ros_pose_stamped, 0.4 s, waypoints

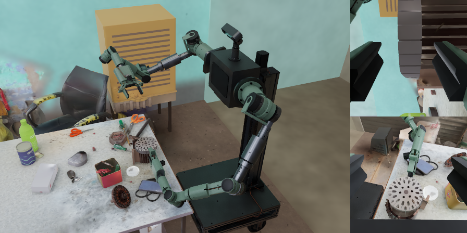R 589 -112 398, -18 85 -50, 98 21 1, 74. L 567 76 116, 0 -100 0, 1 0 -100, 48. Base. Camera 913 1461 1343, -28 -78 -56, -94 34 0
right_pose: {position: {x: 0.5889, y: -0.1123, z: 0.3983}, orientation: {x: -0.543, y: -0.676, z: -0.316, w: 0.385}}
right_gripper: {position: 0.0737}
left_pose: {position: {x: 0.5668, y: 0.0756, z: 0.1157}, orientation: {x: 0.004, y: 0.708, z: -0.706, w: 0.002}}
left_gripper: {position: 0.0481}
base: {forward: 0.0000, left: 0.0000, turn_left: 0.000}

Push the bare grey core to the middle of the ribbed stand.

right_pose: {position: {x: 0.5890, y: -0.1123, z: 0.3985}, orientation: {x: -0.543, y: -0.676, z: -0.316, w: 0.385}}
right_gripper: {position: 0.0751}
left_pose: {position: {x: 0.5656, y: 0.0898, z: 0.1307}, orientation: {x: 0.003, y: 0.708, z: -0.706, w: 0.000}}
left_gripper: {position: 0.0491}
